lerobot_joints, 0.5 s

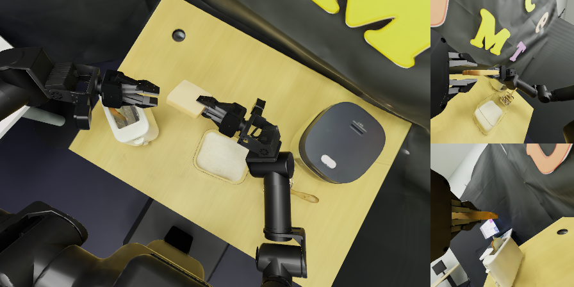R joints -28 -6 35 -73 -167 42 -48, 425 156 343, -2 100 -1, -60 -2 -80, 14. L joints 53 84 30 -103 12 -50 -19, 371 271 383, 40 -87 -28, -60 -2 -80, 32. Camera 297 39 1029, 7 4 -100, 50 -87 0
{"right_j1.pos": -27.7, "right_j2.pos": -5.7, "right_j3.pos": 34.8, "right_j4.pos": -72.9, "right_j5.pos": -166.8, "right_j6.pos": 42.2, "right_j7.pos": -47.8, "right_grip.pos": 13, "left_j1.pos": 53.3, "left_j2.pos": 83.5, "left_j3.pos": 30.2, "left_j4.pos": -102.5, "left_j5.pos": 12.4, "left_j6.pos": -49.8, "left_j7.pos": -19.3, "left_grip.pos": 30}

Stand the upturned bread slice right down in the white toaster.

{"right_j1.pos": -27.7, "right_j2.pos": -5.7, "right_j3.pos": 34.8, "right_j4.pos": -72.9, "right_j5.pos": -166.8, "right_j6.pos": 42.2, "right_j7.pos": -47.7, "right_grip.pos": 11, "left_j1.pos": 53.8, "left_j2.pos": 89.1, "left_j3.pos": 27.6, "left_j4.pos": -106.1, "left_j5.pos": 10.5, "left_j6.pos": -44.5, "left_j7.pos": -11.4, "left_grip.pos": 30}
